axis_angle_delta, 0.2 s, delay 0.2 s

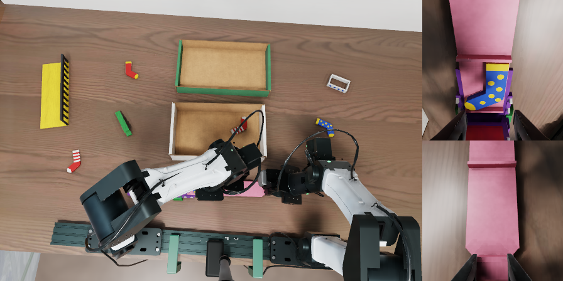R 168 -140 34, -3 61 -79, 100 4 -1, 22. L 156 46 64, -3 23 -97, -100 -8 1, 36. Camera 10 23 925, 31 1 -95, 6 -100 1

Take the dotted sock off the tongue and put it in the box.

right position: 0.0 0.0 0.0; gripper: 0.0
left position: -0.4 -0.5 -0.8; rotation: -0.43 -0.26 -0.87 2.5
